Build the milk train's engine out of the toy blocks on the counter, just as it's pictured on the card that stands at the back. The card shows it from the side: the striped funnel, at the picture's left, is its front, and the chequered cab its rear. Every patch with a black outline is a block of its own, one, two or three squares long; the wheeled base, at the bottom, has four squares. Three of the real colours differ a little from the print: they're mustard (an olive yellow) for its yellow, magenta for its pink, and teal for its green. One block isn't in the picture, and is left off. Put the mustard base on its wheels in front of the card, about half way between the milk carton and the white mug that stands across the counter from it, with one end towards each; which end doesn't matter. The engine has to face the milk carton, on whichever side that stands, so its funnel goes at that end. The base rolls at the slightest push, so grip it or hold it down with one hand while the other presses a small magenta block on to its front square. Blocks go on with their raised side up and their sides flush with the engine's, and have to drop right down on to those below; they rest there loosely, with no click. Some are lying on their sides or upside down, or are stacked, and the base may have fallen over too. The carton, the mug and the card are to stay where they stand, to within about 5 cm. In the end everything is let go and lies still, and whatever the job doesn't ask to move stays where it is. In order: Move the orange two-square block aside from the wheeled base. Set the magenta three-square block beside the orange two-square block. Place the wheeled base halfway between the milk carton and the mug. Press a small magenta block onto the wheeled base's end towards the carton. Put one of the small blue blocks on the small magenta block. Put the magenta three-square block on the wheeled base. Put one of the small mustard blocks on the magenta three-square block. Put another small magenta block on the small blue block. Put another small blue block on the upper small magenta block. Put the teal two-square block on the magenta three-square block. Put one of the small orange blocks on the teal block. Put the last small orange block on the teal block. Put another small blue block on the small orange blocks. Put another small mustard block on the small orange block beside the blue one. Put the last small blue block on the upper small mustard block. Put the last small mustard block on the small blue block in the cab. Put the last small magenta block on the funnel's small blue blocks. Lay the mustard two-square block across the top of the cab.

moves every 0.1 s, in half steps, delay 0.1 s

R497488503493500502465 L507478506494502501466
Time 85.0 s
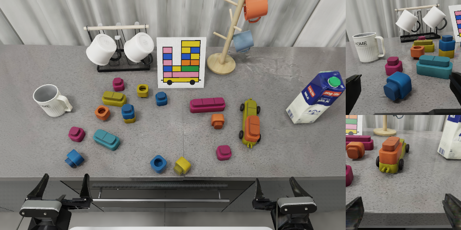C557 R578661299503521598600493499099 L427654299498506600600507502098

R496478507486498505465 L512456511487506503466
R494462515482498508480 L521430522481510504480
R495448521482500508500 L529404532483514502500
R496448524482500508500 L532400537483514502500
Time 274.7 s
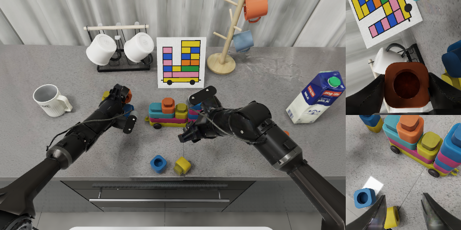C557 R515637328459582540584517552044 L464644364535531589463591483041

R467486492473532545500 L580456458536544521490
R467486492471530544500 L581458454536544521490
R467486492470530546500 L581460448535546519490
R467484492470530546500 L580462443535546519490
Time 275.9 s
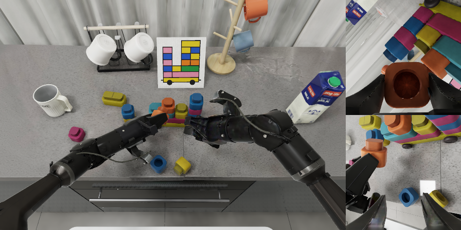C557 R515631322444574536579561497044 L495639337579518558447569550041

R472488506482516531500 L534488446516528502490
R472490506483514529500 L534490446514528501490
R471488507485512527500 L527490455512524501490
R471490509488510526500 L522490460510520500490
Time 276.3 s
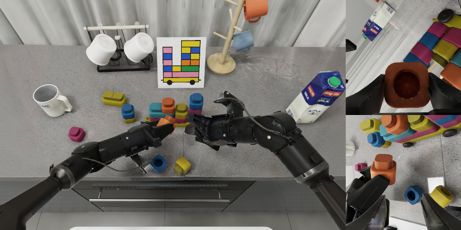C557 R515631321442573536575565489044 L499639330585518549452563561041

R471490509488510524500 L519490465508516500490
R471490509488508522500 L516492469507514498490
R471490509488508522500 L515492473505514497490
R473492510490508522500 L514492475505514497490
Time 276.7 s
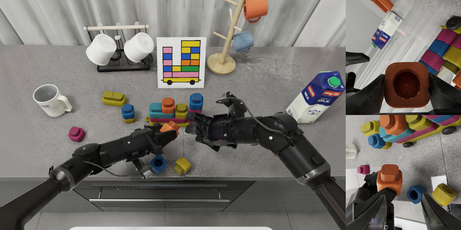C557 R515631321442573537573566485044 L501640326588519544455560566041

R473492510491506520500 L514492477505512497490
R471492509491506520500 L514492477505512497490
R470490511491506520500 L511492480503510497490
R470490511491506520500 L508490485501508494490
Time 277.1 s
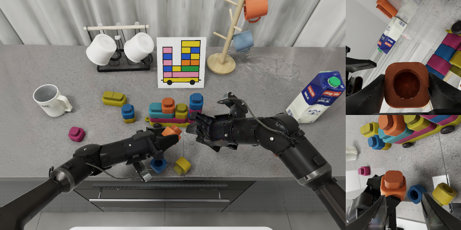C557 R516631321442572537572567483044 L503640324590519540457557570041

R470492511491504520500 L507490489501504494490
R473494510492502517500 L506490493499504494490
R476496505493500513500 L503490495499502494490
R483496502496500509500 L503490497499502494490
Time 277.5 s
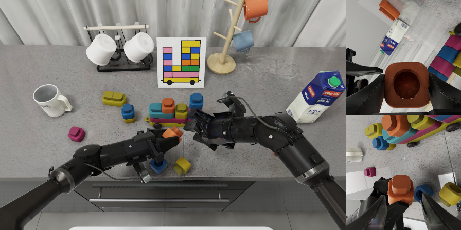C557 R513631322438570536568570480044 L503640323590519538458557571041

R490492500499500506500 L503492497
R494492499 L502494499
R498496500
hold
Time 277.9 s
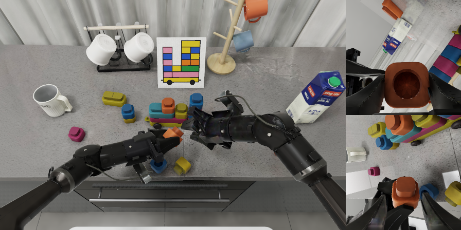C557 R512629322437568536566572479044 L503639322591517538460558571041

hold
hold
hold
R487508509501500502493
R476514523503502505493
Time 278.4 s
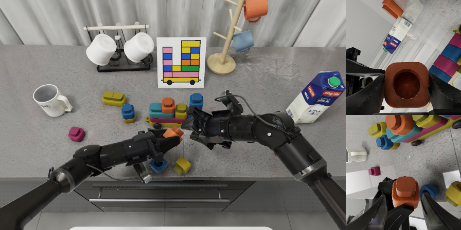C557 R512630323436568536566572479041 L503639322591517538460558571041

R467526525
R466536521500500502500
R471538509
R474536504496498499500
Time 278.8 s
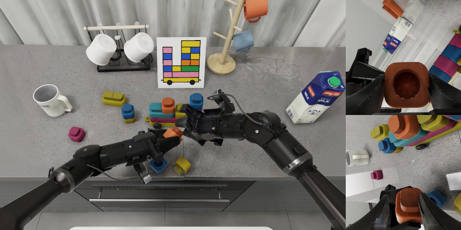C557 R506634327435567537564574479038 L503639322591517538460558571041

R484526500
R490518498
R495512497
R495508495500498498500
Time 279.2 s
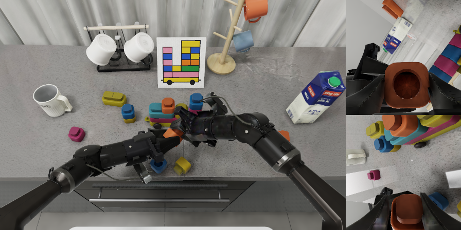C557 R504637327435567536564573478038 L503639322591517538460558571041

R497506495
R499504496
R501502496
R501502496
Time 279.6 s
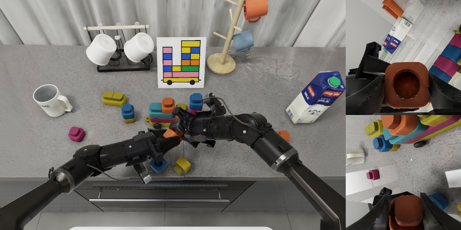C557 R503638327435568535565573478038 L503639322591517538460558571041

R501500496
R501500496
R503500497
R503500497
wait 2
R502496499
R502496500500500500462
